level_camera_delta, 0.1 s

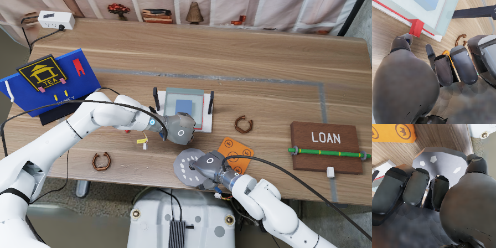R 46 968 213, -5 100 -4, 31 -2 -95, 52, tips -65 -134 233, -65 -200 232, -28 -136 138, -7 -141 132, 7 -153 121. L -18 949 376, 5 82 57, 100 0 -8, 31, tips -65 147 221, -65 188 221, -32 148 126, -15 158 120, 5 161 111. Camera 1036, 0 92 39, 100 0 0

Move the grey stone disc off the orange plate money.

R436489478501483501455t500501500 L500500500500500500503t500501500i500500500
